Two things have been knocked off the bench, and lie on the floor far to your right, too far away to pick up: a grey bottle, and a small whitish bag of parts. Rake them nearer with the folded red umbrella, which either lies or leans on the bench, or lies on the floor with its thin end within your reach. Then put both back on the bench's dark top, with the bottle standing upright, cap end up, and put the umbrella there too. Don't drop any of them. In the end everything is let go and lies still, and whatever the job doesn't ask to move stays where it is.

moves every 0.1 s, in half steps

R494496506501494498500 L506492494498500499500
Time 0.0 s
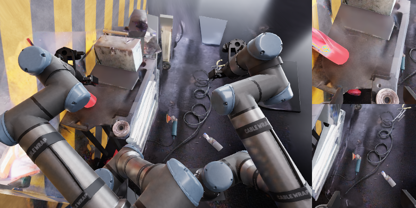C555 R576643379499589546600499504087 L421640370498587549600500505087

R487490508502490497500 L512482489496498495500
R481486514503484495500 L518474483494498494500
R477480516503480492500 L522466481493498493500
R476478518503478492500 L525464481493498493500
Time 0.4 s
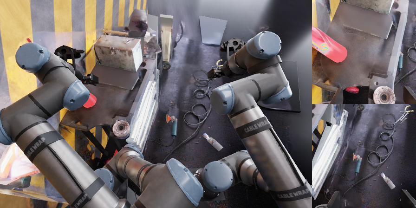C555 R574641380498589546600497509087 L423637368499588547600498506087

R479480517503480492500 L522466481493498493500
R478480519503480492500 L522466481493498493500
R476480518504480493500 L522466481493498493500
R475478519504478493500 L523464479493498493500
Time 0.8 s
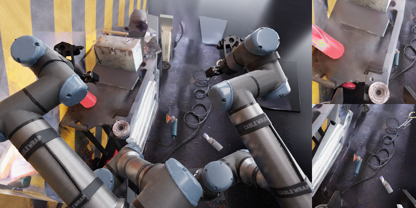C555 R571639382497588547598494518087 L426633366502589545600495507087

R475478519504478493500 L526462479493498493500
R475478519504476493500 L526462479493498493500
R476480518504480493500 L522466481493498493500
R476480518503480492500 L522466481493498493500
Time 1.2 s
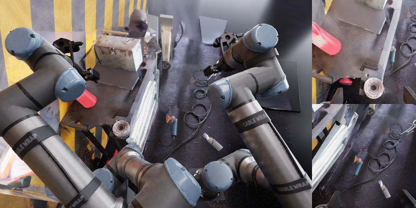C555 R568637384495587548596490526087 L429629363504591542599492508087

R476480518503480492500 L523466479493498493500
R475478519503478492500 L523464479493498493500
R475478519503478492500 L526462479493498493500
R475478519503476492500 L526462479493498493500
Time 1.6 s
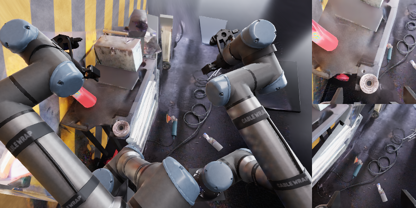C555 R566635386494587549593487534087 L431625361506592539599489509087

R476480518504480493500 L522466481492498494500
R476480518504480493500 L523466479492498494500
R476480518504480493500 L523466479492498494500
R476480518504478493500 L523464479493498493500
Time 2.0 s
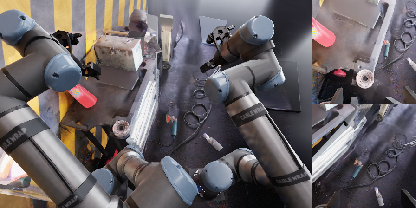C555 R563632389493587550589484542087 L434621359508593536599487510087

R473478518504478493500 L526464479493496493500
R473478518503476492500 L526462479493496493500
R476480518503480492500 L522466481493498493500
R476480518503480492500 L523466479493498493500
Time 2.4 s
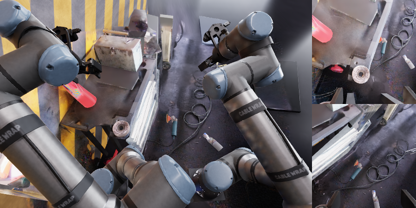C555 R560630391491586550584480550087 L437616356511594534598484512087

R476480518504480493500 L523466479493498493500
R476480518504478493500 L523464479493498493500
R473478518504478493500 L526462479493498493500
R473478518504476493500 L526462479491498492500
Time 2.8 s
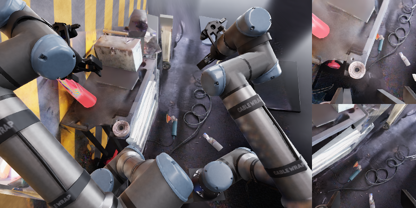C555 R557628393489586550579477557087 L440612354513594531597482513087

R476480518503478492500 L522466481493498493500
R476480518503478492500 L522466481493498493500
R476480518503480492500 L523466479493498493500
R476480518503478492500 L523464479493498493500
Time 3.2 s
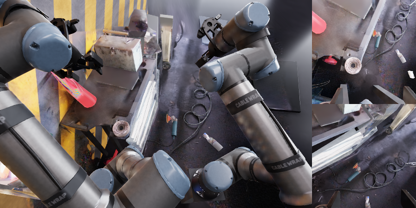C555 R555626395487585550573474563087 L443608351516595528597479514087

R473480518503478492500 L526464479493498493500
R473478518504478493500 L526462479493498493500
R477480516504480493500 L523466479493498493500
R477480516504480493500 L523466479493498493500
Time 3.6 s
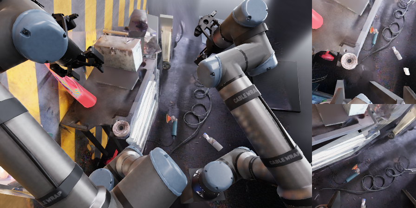C555 R552623397485585550566471569087 L446604349519595526596477516087

R476480518504480493500 L523466479493498493500
R473478518503478492500 L523464479493498493500
R473478518503478492500 L526464479493498493500
R473478518503476492500 L526462479491496492500
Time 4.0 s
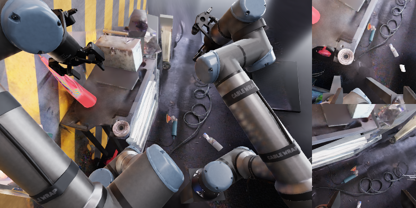C555 R549621399484585550560468573087 L448600347521595523595475517087

R477482516503480492500 L524466482493498493500
R477482516504478493500 L522466481493498493500
R476480518504478493500 L523466479493498493500
R476480518504478493500 L523466479493498493500
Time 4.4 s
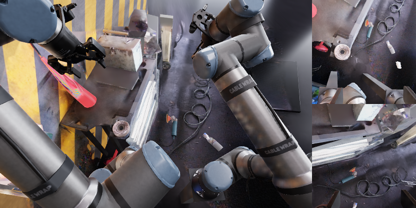C555 R546619401482585550551465578087 L451596344524595520594472519087

R476480518504480493500 L525466481493498493500
R477480516503480492500 L524466482493498493500
R478482514503482492500 L521468483494498494500
R482484512502484494500 L519474486493498496500
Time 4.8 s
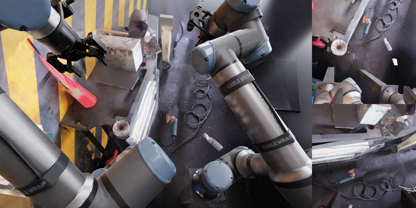C555 R544617403480585550544462582087 L454592342527595517593470521087

R482486512502486494500 L516476487495498497500
R483488511502486497500 L515478488495498497500
R486488510502488497500 L513480487495498497500
R486490510502488497500 L512482489
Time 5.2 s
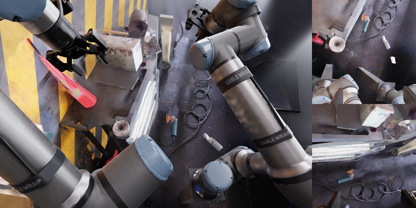C555 R542615404479585549538461584087 L456589340528595516592469522087

R487490508502490497500 L512484489496498495500
R490490508502490497500 L511484491
R490492508501492498500 L510486492
R491492506501492498500 L509486494
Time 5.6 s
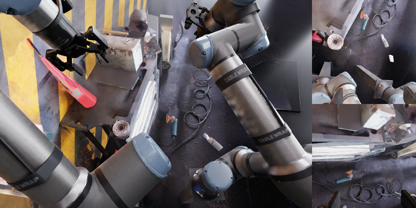C555 R541614405478584549534460585087 L457587339529594515592468523087

R491494506501494498500 L509488494497500498500
R492494504501494498500 L506490494
R494494506 L506490494
R495494504501494498500 L506492494
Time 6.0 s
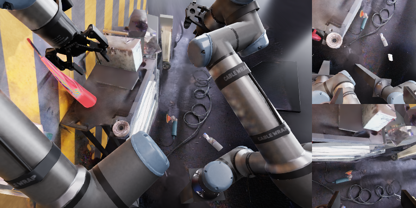C555 R540614405478584549532459585087 L458586339530594514592467524087

R493494503 L505492496
R495496504 L505492496498500499500
R495496504499496497500 L505492496
R495496504 L505492496
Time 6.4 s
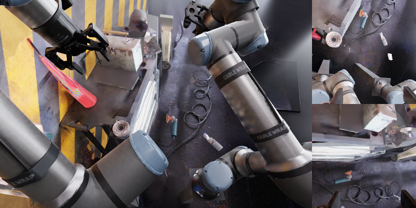C555 R539613406477584549530459586087 L458585338530594513591467524087

R495496504499496497500 L505494496498498499500
R495496504 L505494496
R495496504501496498500 L505494496
R495496504 L505494496499500497500
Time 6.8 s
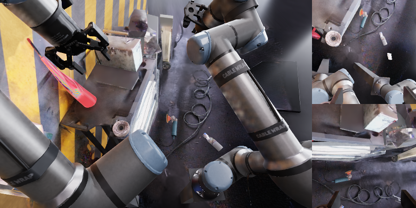C555 R539613406477585548529458586087 L459584338531594513591467525087

R495496504501496498500 L505492496
R495496504 L505494496
R496496502 L502494497
R496496502 L501496498
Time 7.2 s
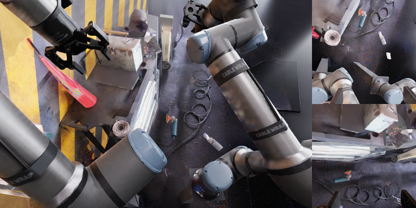C555 R538612407477585548527458587087 L459584337532594513591466524087

hold
hold
hold
hold
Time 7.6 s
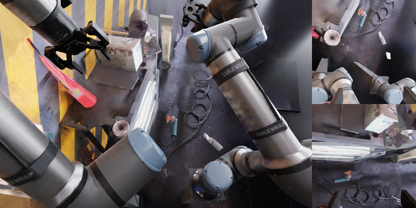C555 R538612407477585548527458587087 L459584337532594513591466524087

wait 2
R499500502500498500500
R491500506501494498500
R479498513504488498500
R463494523506480494500
R445490533508470491500
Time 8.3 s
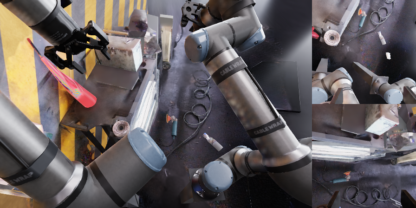C555 R536612408476584548522457587087 L459583337532594513591466524087

R426488542512462489500
R406488551514452486500
R389488558518444483500
R371488563521436480500
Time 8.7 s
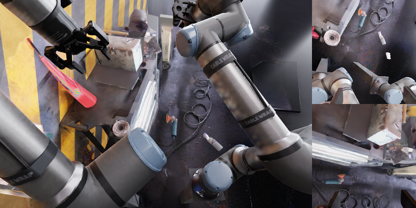C555 R526611414472583548503451587087 L459583337532594513591466524087

R354490568523430479500
R338492570525424476500
R323496572528420476500
R309500570534414474500
